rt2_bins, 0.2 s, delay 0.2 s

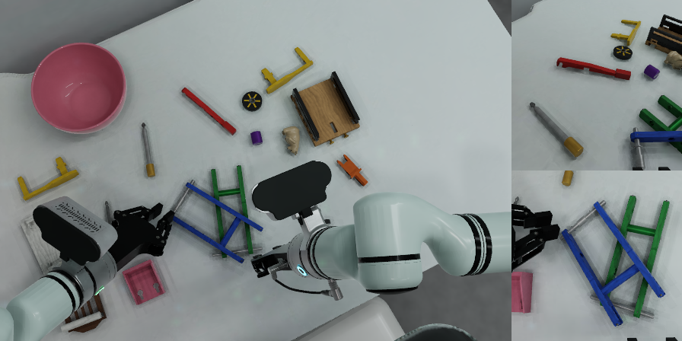R 236 -23 77, 21 24 -95, -3 -97 -25, 25. L 369 90 47, 29 -67 -68, -86 -49 12, 15. Camera 171 35 949, 21 -11 -97, -47 -88 0

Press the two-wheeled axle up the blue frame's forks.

0 128 128 128 128 128 128 152 130 123 123 128 128 128 199
